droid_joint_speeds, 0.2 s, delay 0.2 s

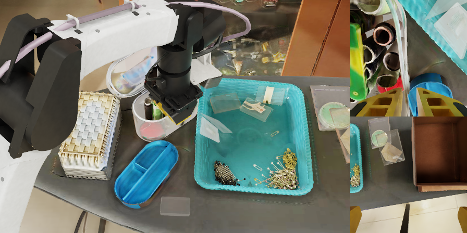R joints -13 77 98 -84 -6 -10, 275 -352 305, 48 1 -88, -1 -100 -1, 94. L joints -31 126 109 -73 -2 9, 369 98 73, 1 3 -100, -63 -77 -3, 12. Camera -124 -1 709, 60 12 -79, 18 -98 0

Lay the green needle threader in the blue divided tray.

[0.00, 0.00, 0.00, 0.00, 0.00, 0.00, 0.00, 0.01, 0.01, 0.00, 0.00, -0.02, 0.01, 1.00]
